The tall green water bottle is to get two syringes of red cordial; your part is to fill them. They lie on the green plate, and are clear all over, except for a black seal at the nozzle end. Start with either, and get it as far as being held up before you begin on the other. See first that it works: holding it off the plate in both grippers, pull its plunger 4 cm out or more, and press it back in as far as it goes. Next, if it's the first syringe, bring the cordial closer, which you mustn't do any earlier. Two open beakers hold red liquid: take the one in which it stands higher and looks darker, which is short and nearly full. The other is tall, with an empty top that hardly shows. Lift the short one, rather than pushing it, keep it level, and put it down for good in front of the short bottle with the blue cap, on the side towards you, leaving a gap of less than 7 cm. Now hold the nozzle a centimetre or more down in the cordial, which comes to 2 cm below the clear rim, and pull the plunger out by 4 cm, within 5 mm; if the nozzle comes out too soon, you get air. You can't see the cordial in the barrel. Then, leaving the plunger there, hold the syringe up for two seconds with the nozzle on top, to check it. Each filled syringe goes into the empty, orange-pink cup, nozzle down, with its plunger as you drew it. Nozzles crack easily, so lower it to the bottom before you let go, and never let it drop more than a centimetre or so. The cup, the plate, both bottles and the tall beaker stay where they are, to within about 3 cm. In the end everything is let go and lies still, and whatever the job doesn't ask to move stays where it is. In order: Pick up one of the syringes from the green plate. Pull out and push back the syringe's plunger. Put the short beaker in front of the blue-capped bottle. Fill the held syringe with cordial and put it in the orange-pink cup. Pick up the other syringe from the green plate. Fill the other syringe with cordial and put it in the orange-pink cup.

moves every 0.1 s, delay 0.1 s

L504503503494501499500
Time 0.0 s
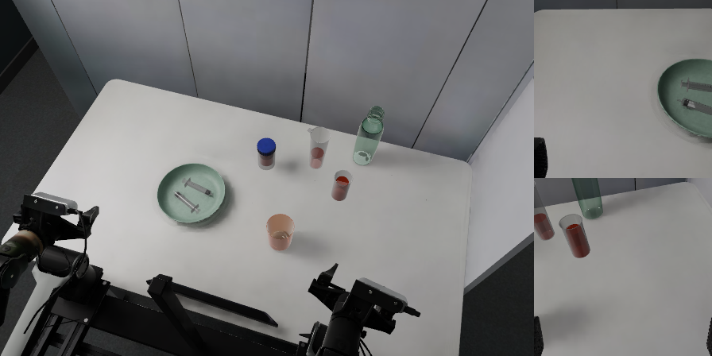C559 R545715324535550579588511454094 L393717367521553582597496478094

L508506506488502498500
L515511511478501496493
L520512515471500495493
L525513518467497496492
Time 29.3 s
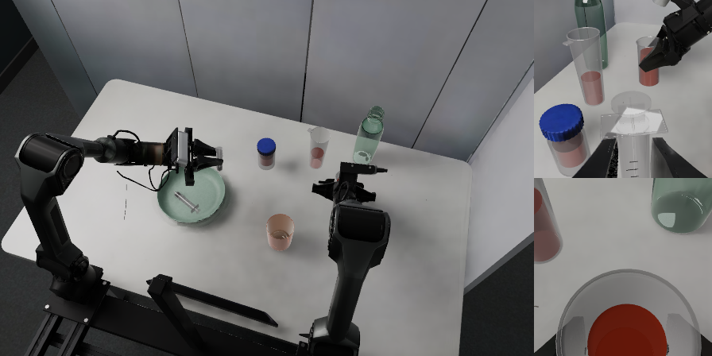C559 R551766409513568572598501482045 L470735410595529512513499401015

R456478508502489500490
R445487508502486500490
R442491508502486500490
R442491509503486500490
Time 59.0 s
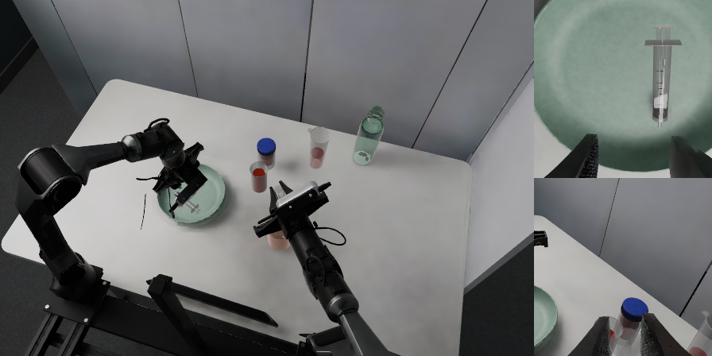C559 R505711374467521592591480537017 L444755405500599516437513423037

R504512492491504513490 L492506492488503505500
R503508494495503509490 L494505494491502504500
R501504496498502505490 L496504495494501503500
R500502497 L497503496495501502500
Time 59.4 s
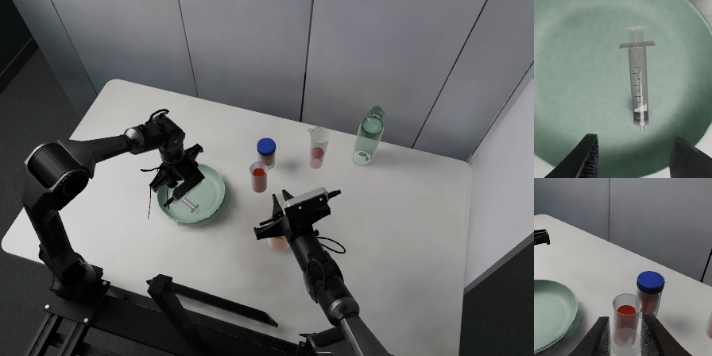C559 R506716372468527591594498533017 L442756403497600506435503424037

R501500497 L498503496496500502500
R501500497 L498503496497500502500
R500500497 L498503496497500502500
R500499497 L498503497497500502500
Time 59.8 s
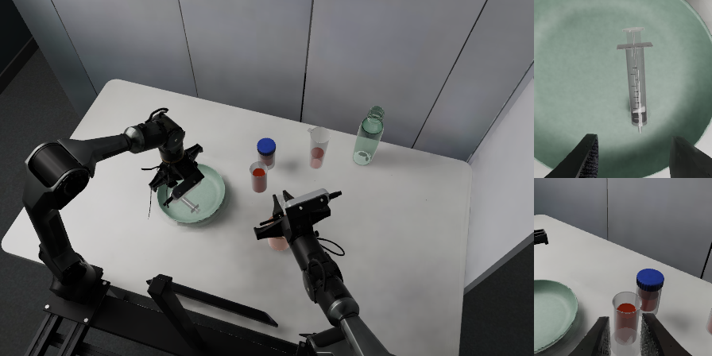C559 R506716372469527591595500532017 L442756403497600505434502425037

R500499497 L498503497497500502500
R501499497 L498503496497500502500
R500499498 L498503496497500502500
R500499498 L498503497497500502500
R500499498 L498503497497500502500
R501499498 L498503496497500502500
R500499498 L498503497497500502500
R500499498 L498503497497500502500
R500498498 L498503496497500502500
R501498498 L498504496497499503500
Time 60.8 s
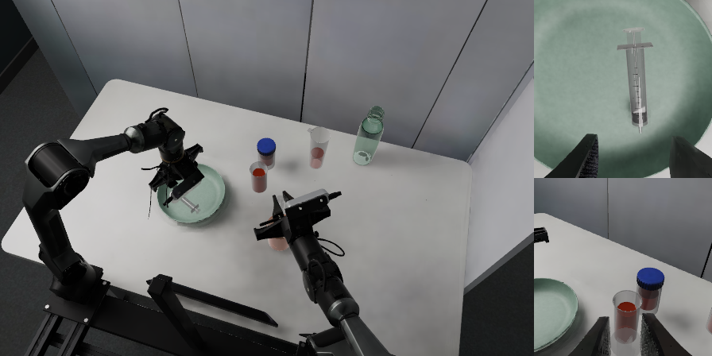C559 R506716371469528591595499533017 L442756403498600504434502425037

R500498498 L498504497497499503500
R501499498 L498503496497500502500
R501499498 L498503496498500502500
R500499498 L498503496498500502500
R500498499 L498503496498500502500
R501498499 L497503496498500502500
R500498499 L498503496498500502500
R500498499 L498503497498500502500
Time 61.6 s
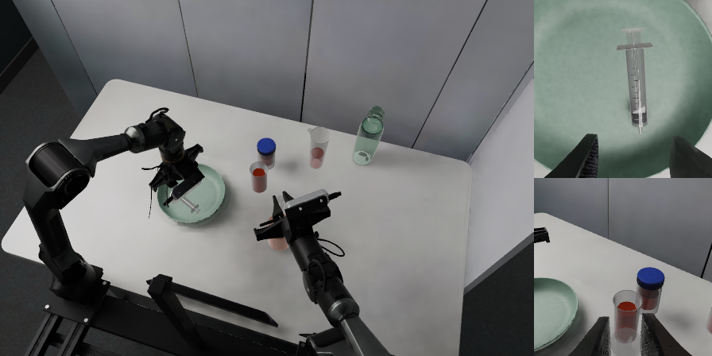C559 R506716371469528591594499533017 L442756403497600504434501425037

R500498499 L497503497498500502500
R499504501500499499490 L500511494499499504500
R497511503498499499490 L502519492500499506500
R495522506496498497490 L505533489503499508500
R494530508494498495490 L507543487506499510500
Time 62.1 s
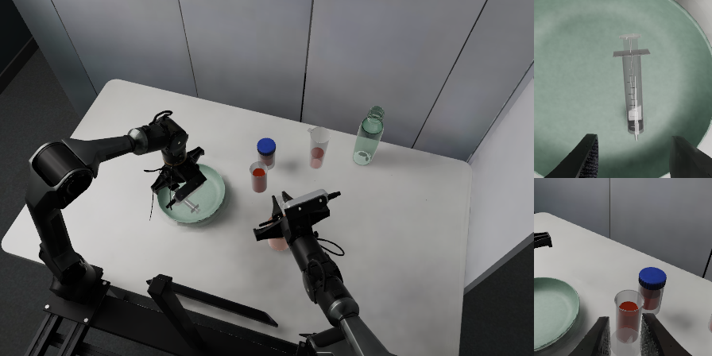C559 R505718372468529590594499533017 L443759402495600504435499424037

R493535508493497494490 L506544489506499509500
R492537507494497494490 L504541492505499507500
R492536506495497494490 L501532496503500505500
R492533506497496494490 L498525498501500503500
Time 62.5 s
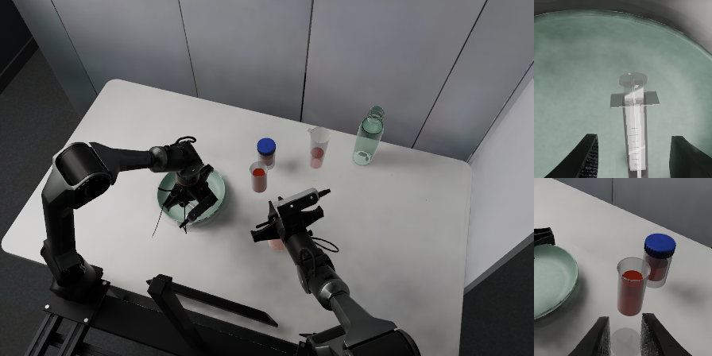C559 R503730375469540586593497536017 L446772398487599510435500424037

R494527504498497496490 L497518499
R495522502499497497490 L497514499
R495516500501497497490 L497511499
R495513499501497497490 L496509499
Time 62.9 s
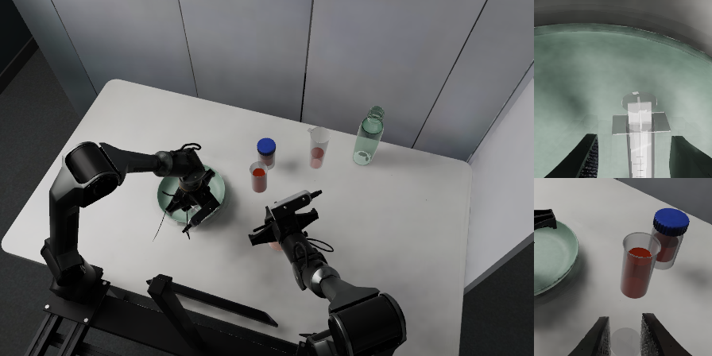C559 R502739376469545584592494538017 L446776399487599511436500423037

R496510498501497497490 L495507498
R498508499 L495505498
R499506499 L495505498
R499504498 L496505498
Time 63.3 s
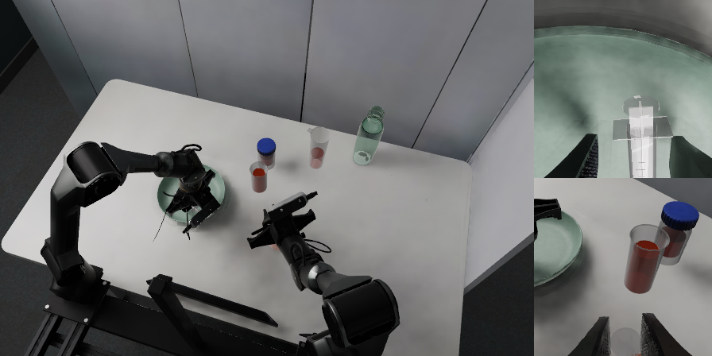C559 R501743376468546583591492540017 L446777399487599511436500423037

R499502498 L496505498
R499502498 L496504498
R500502498 L496504498
R500501498 L496505499
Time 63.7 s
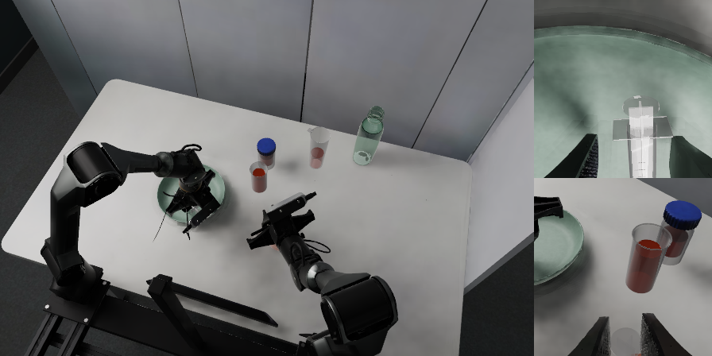C559 R500743376467546583591491541017 L446777399487599511436500423037

R501501498 L495504499
L495504498
L496504498
L496504498
L496504498
L496504498
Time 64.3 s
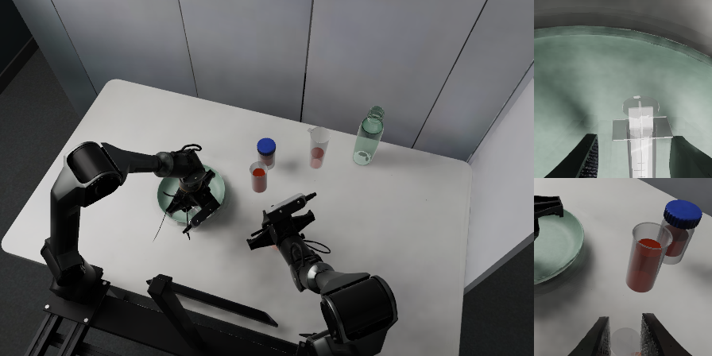C559 R500743376467546583591491541017 L446777399487599511436500423037

L496504499
L496504499
L497503499
L497502499
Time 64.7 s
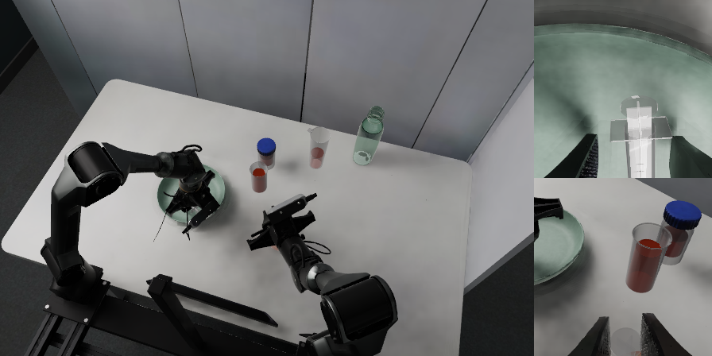C559 R500743376467545583591491541017 L446778399486598511436500423037

L498502499
L498502499
L498502499
L498502499
L498502499
L498501499
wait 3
R500500500500500500514 L498501500500500501462
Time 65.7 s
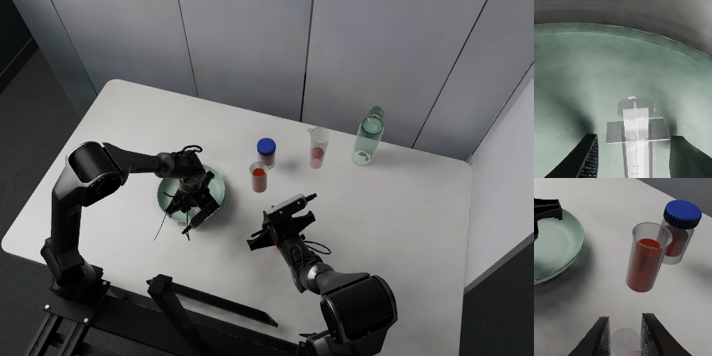C559 R501744376467545583591491541017 L445778399485598511436499423037

R500500500500500500514 L497501500500500501462
R500500500500500500511 L497501500500500500477
L498501499500500500485
L498500499500500500485
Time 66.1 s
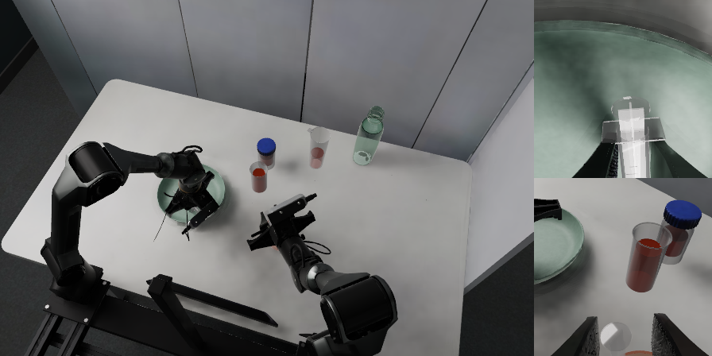C559 R501744376467545583591491541030 L445778399485598511436499423015

L498500499500500500485
L498501499
L499501499
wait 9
R500496500 L499490499497500498490
R500492499 L499480499496500496490
R500485499 L504464501498499491490
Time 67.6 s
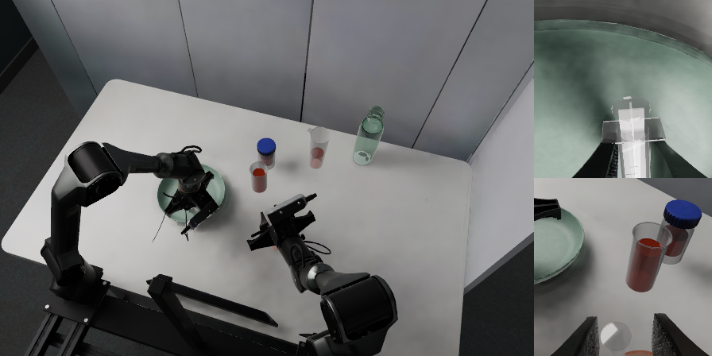C559 R501743376467546583591491541030 L445778398486598511435499424015

R500478499 L510450504502497486490
R500472501 L519451508512493480490
R500469501 L526458510520490477490
R501469509503499501500 L531466514522487473490
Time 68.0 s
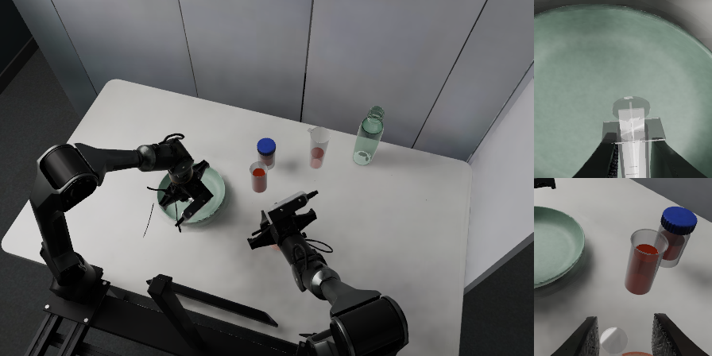C559 R501738375467546583591491541030 L447765399499599515439511422015

R502470515504500502500 L537468517523487470490
R501476522505499503500 L538468518518486466490
R501481525505499504500 L539467517514487463490
R500486527504498505500 L539465517508488461490
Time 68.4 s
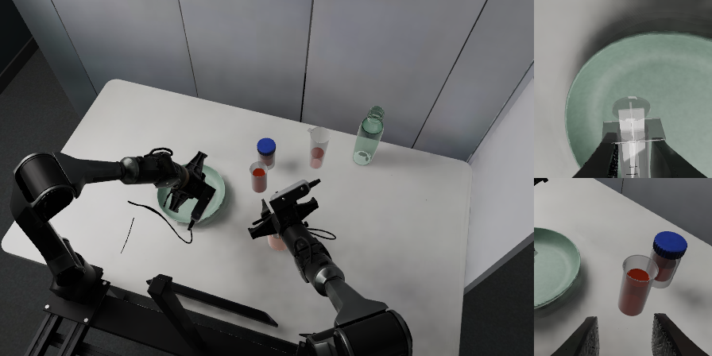C559 R502731380466542584590491542030 L457758403527588540464547420015

R499487528504497506500 L539464516504489460490
R499487529504495506500 L539463516498490459490
R499487529504494507500 L537463516494490459490
R499488529503493507500 L537463514488493459490
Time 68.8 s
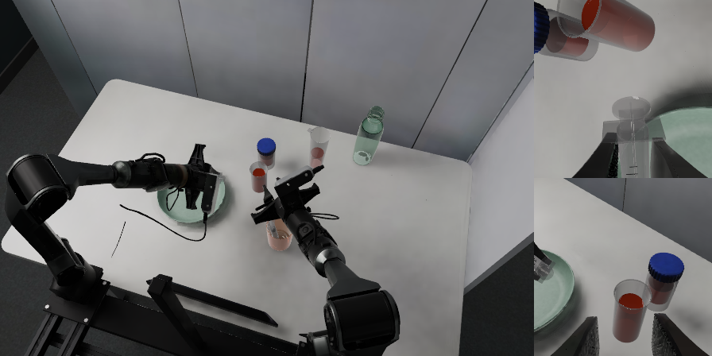C559 R502729388461539584589494544030 L466751407551573545491557418015

R499488528502493507500 L536466512485497461490
R499488528501491507500 L534469511481500464490
R499488527501491507500 L535467512479502465490
R499488527500489506505 L536464513477505466490
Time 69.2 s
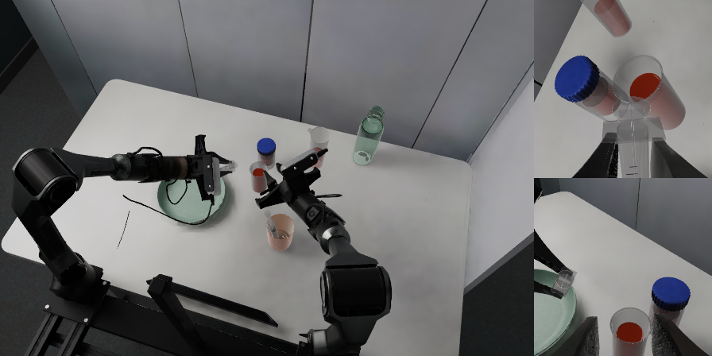C559 R502727397451535580586500552030 L476745410575556536515539409015

R499489527499488505505 L535464513476508468490
R500490524499489504500 L536469512479509473490
R501491521499490503500 L537474511482509478490
R501493516499492502500 L533482508489507486490
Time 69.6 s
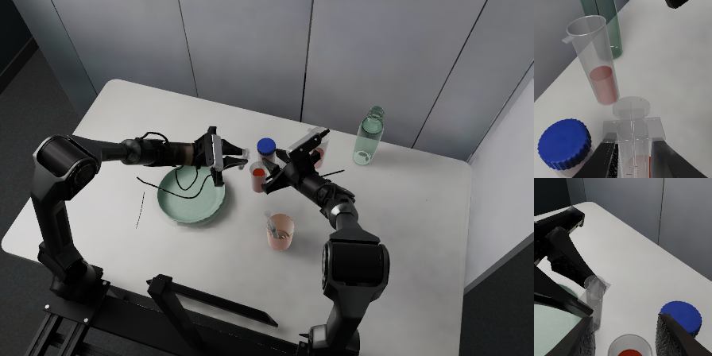C559 R501725406438533572577506563034 L489738414592536516516504401015

R501493513499493501500 L527486507495504491490
R502494509500496501500 L519488505500502495490
R502494507500498500500 L515489504501501496490
R502495506 L511487504501500496490
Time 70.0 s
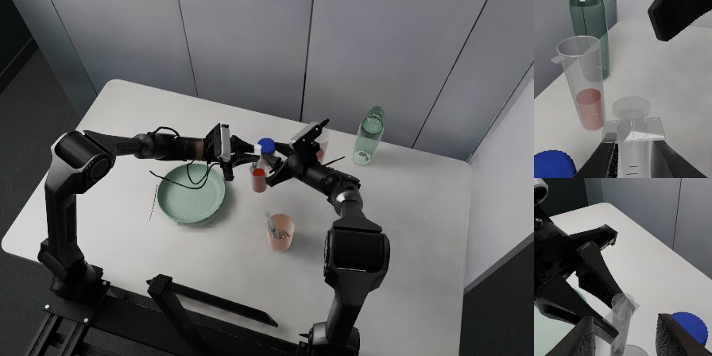C559 R501725408433533567572508568034 L494738415594533512513498401015

R503495505 L508487505501500497490
R503495504 L506486506502499497490
R503495504 L506486506502499497490
R503494504 L505487505502499497490
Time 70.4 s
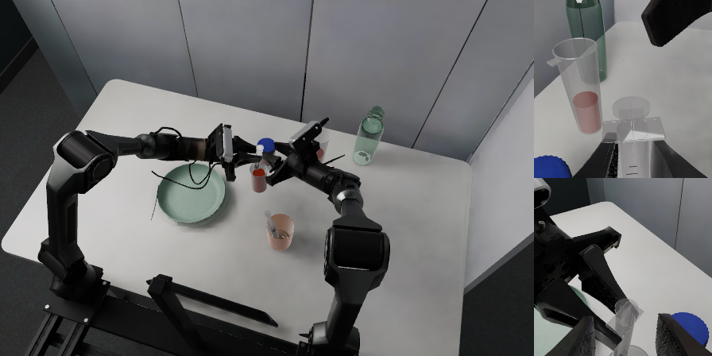C559 R501725409433533566572509569034 L495738415594532511513497401015

R503494504 L505487505502499497490
R502496503 L505487506502499497490
R502496503 L505487506502499497490
R502496503 L505487506502499497490
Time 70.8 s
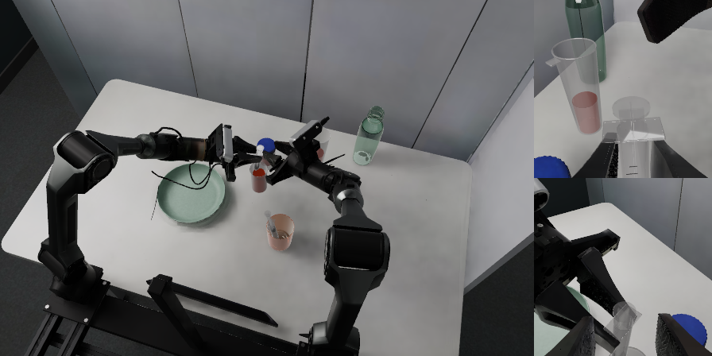C559 R501725409433533566572508569034 L495738415594532511513497401015

R502496503 L505487506502499497490
R502497502 L505487506502499497490
R502497502 L504489505502499497490
R502497502 L502493503
R502497502 L501496502
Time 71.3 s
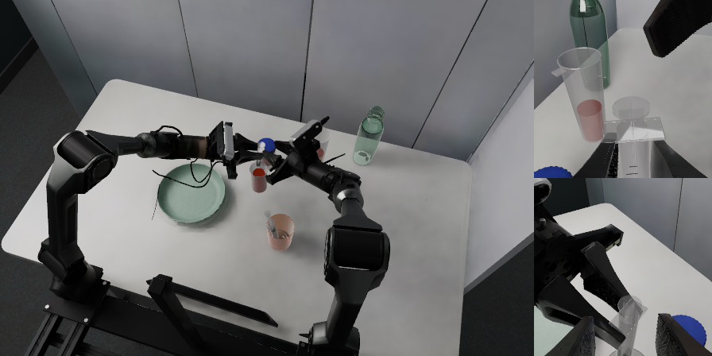C559 R501724409433533567572508569034 L496736416595530513514498401015

R502497502 L501497501
R502498502 L501497500
R502498502 L501497500
R502498501 L501497500
R501498501 L501497500
R501498501 L501497500
R501499501 L501497500
R501498501 L500498500
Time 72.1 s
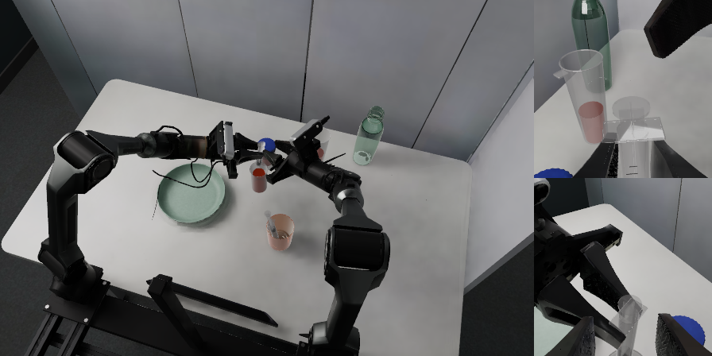C559 R501724409433533567572508569034 L496736416595530513514499401015

R501498501 L500498500
R501498501
R501499501
R499500504
R496502507
R492505511
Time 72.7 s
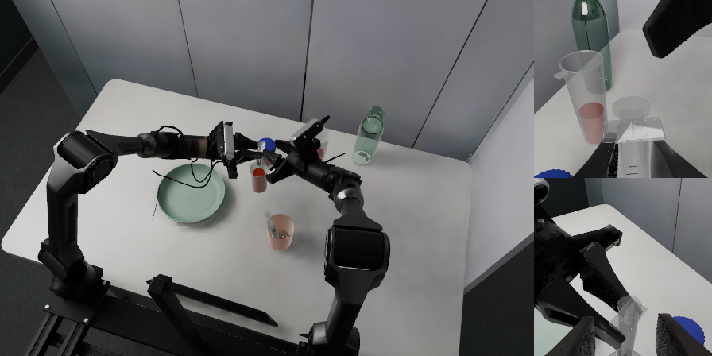C559 R501724410433533567572508569034 L496736416595530513514499401015

R489507515
R488507516
R488507516
R491505513
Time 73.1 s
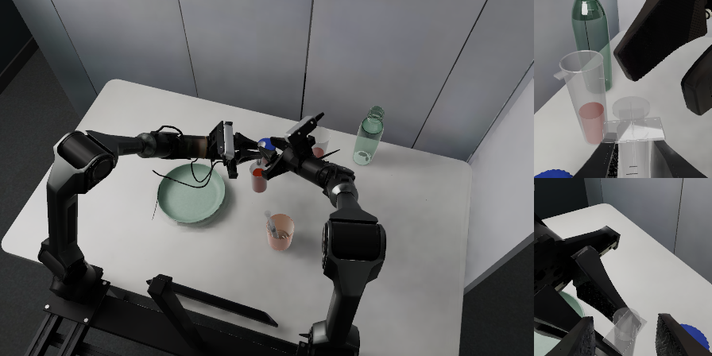C559 R498726414433533566572508569034 L496736416595530513514499401015

R493504510
R496502507
R497502506
R498501504
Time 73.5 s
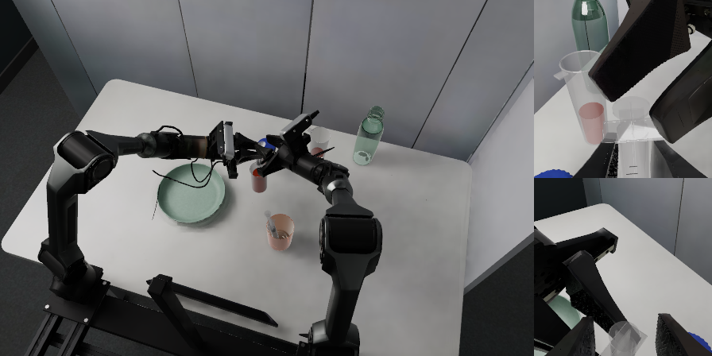C559 R496728416433533567572508569034 L496736416595530513514499401015

R499500503
R499500503
R500500503
R500500502
R499500502
R499500502
R500500502
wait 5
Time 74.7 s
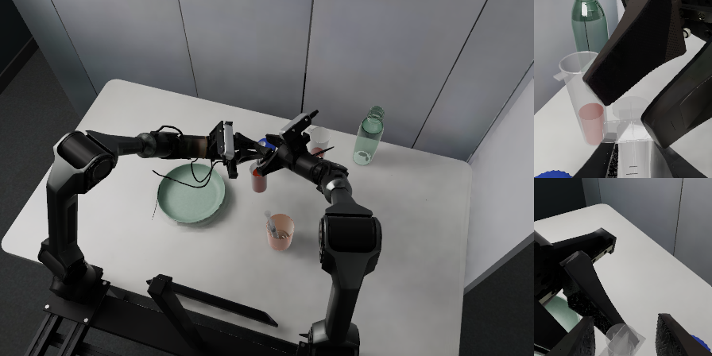C559 R496728417433533567573508568034 L496736416595529513514499401015

hold
hold
hold
hold
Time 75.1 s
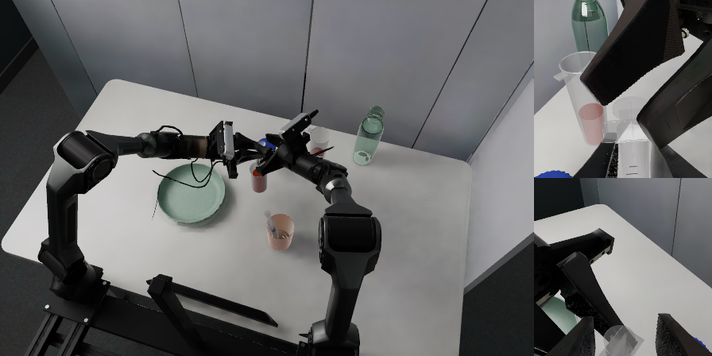C559 R496728417434533567573508568034 L496736416595529513514499401015

R499500500500500500466
R498499500500500500466
R499500500500500500481
R501500500500500500484
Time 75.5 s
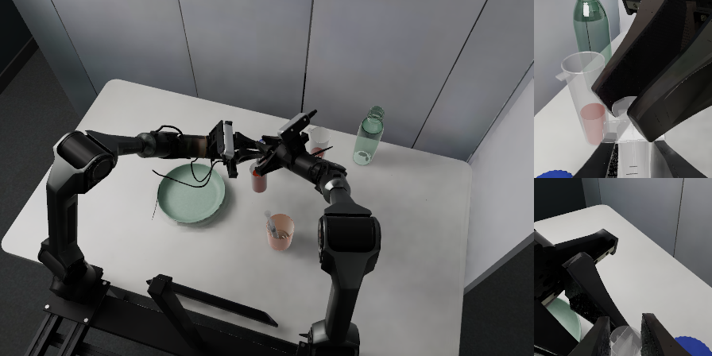C559 R495728417433533567573508568017 L496736416595529513514499401015

R501500501500500500484
R501500501500500500484
R501494500 L500502500
R501488500 L499505500
R502480500 L499507500
R502472500 L499509500
R502466500 L499511499
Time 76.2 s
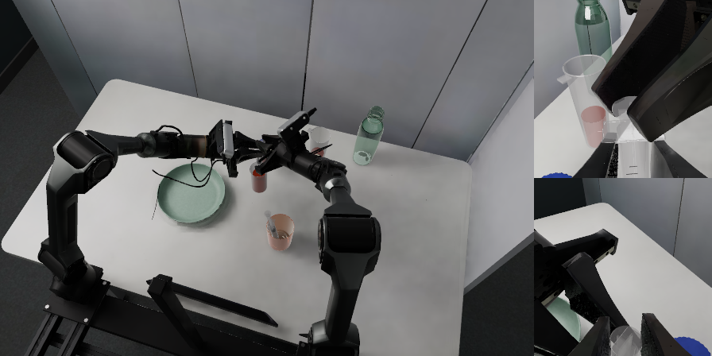C559 R495727417434534566572507569017 L496735416595528513514498401015

R502463499 L498514499
R501466499 L498515499500501503490
R501469498500501503490 L498516498500501504490
R500474498500500503490 L498516498499501504490
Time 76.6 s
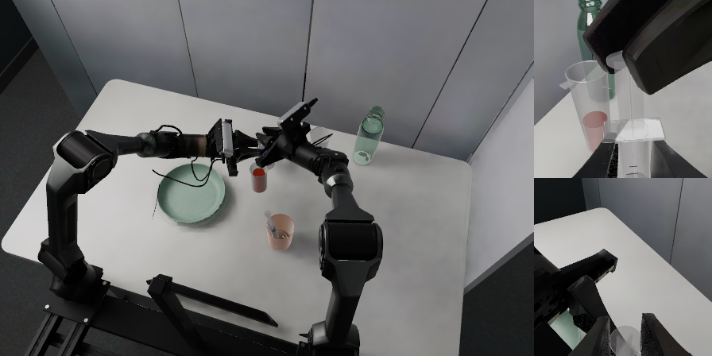C559 R495719418434535566572506569017 L496734417596526514515498401015

R500478498500500503490 L499516498499501504490
R500483498500501503490 L498517498499501504490
R500485498501501503490 L499516498500501504490
R500486498501501503490 L499516498500501504490
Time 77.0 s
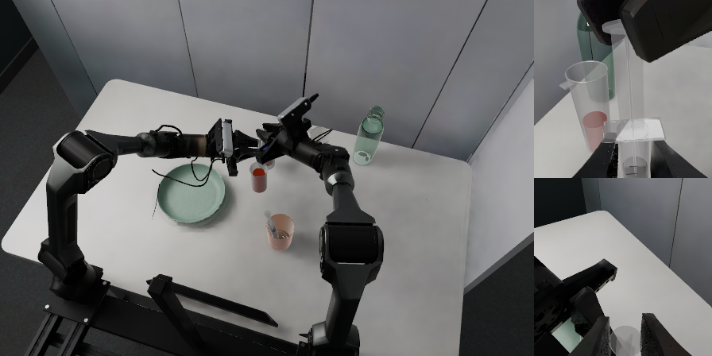C559 R496716418434535566572506569017 L496734417596526514515498401015

R500487498501501503490 L498516499500501504490
R500490498501500503490 L499514499500501504490
R500493498501501503490 L499511499500501504490
R500496498501500503490 L499508499500501504490
R499499498500500503490 L499506498499501504490
R500498498500500503490 L499506498499501503490
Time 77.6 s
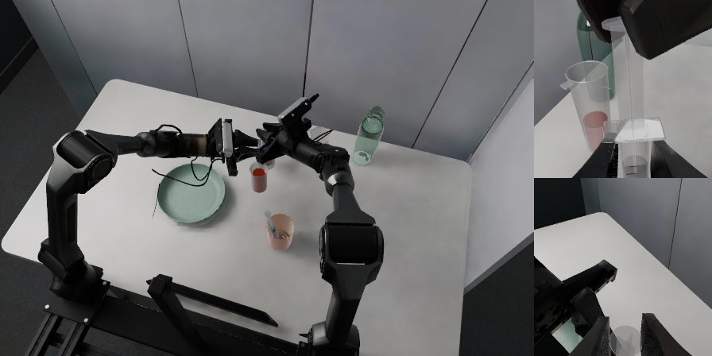C559 R496716418434535567573506568017 L496734417595527513514499401015

R499498498 L500507498499500503490
R499498498 L500507498
R499498497 L500507498
R499498497 L500507498
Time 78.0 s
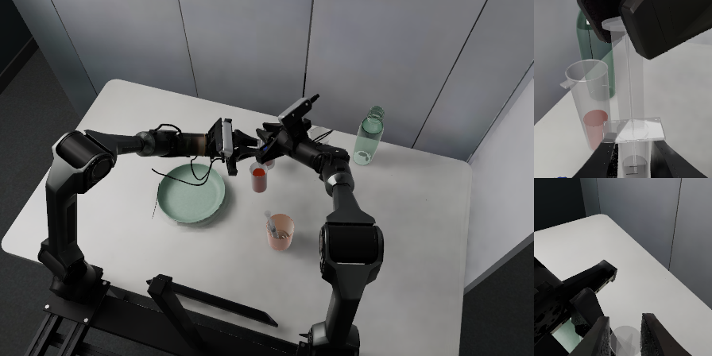C559 R496716418434534567573507568017 L496734417595527513514499401015

R499498497 L500507498
R500498498 L500507498
R500498498 L500507498
R499498497 L500507498
R499498497 L500507498
R499498498 L500506498
R499497498 L500505499
R499497498 L500505499
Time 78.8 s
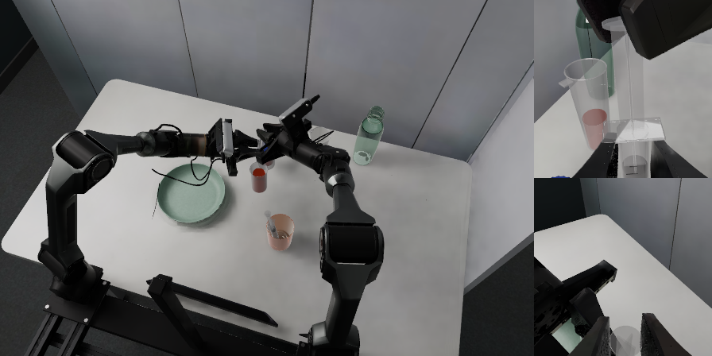C559 R496716418434534567573507568017 L496734417595528513514499401015

R499497498 L500505499
R499497498 L500505499
R499497498 L500505499
R499497498 L500505499
R499497499 L499504499
R500497499 L499504500
R500496499 L499504500
R499496499 L499503500
R499497499 L499503500
R499497499 L499503500
R499496499 L499503500
R499497499 L499503500
R499495499 L499505500
R500493499 L499506500
R500491499 L499507500
R500490499 L499509500
R499489499 L499509500
R499488499 L499509500
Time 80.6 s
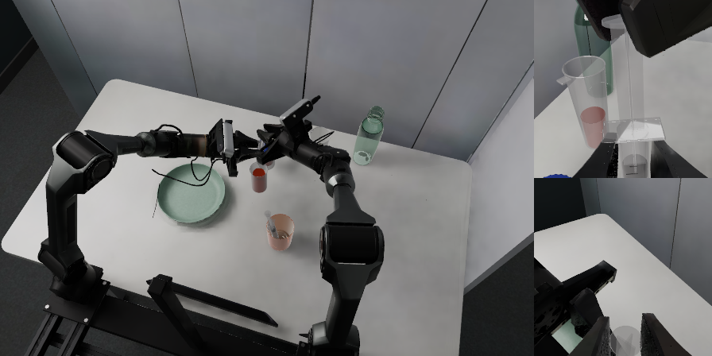C559 R496717418434534567573508568017 L496734416595529513514498401015

R500488499 L499509500
R500489499 L499508500
R499489499 L499507500
R499489499 L499506500
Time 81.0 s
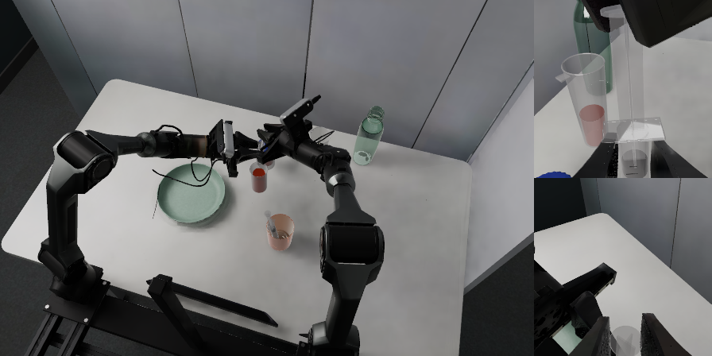C559 R496717418434534567573509568017 L496735416595529513514498401015

R499489499 L499506500
R500489499 L499505500
R500489499 L499504500
R499489499 L499504500
